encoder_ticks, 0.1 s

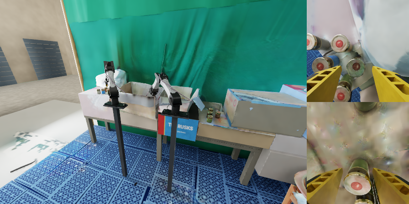R joints 38 156 107 -32 -7 -34, 382 57 176, 4 21 -98, 96 -30 -2, 64. L joints 41 138 121 -48 -4 -11, 423 652 388, 26 33 -91, 79 -61 1, 64. Camera -818 -370 767, 88 30 -38, 32 -95 0
2483,3822,3267,1684,1964,1662,64,2509,3620,3419,1501,2002,1923,64

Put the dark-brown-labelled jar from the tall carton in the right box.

2482,3807,3258,1673,1977,1666,64,2512,3647,3382,1538,2005,1930,64
